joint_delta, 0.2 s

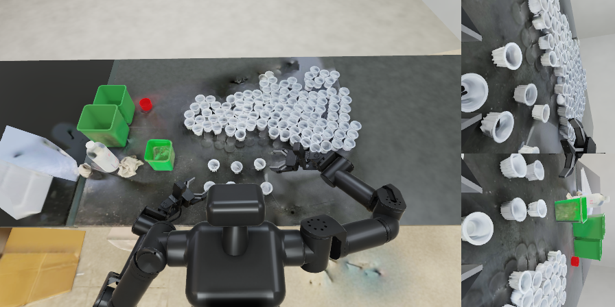R joints -49 -72 78 -101 -54 -6 38, 430 -184 112, 24 87 -42, 96 -27 1, 81. L joints 44 32 7 -144 17 26 -23, 313 155 95, 67 -63 -40, -68 -73 -1, 82. Camera -91 0 1195, 46 1 -89, 0 -100 -2

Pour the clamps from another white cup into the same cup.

R500500500500500500500501 L493512494507500497483499
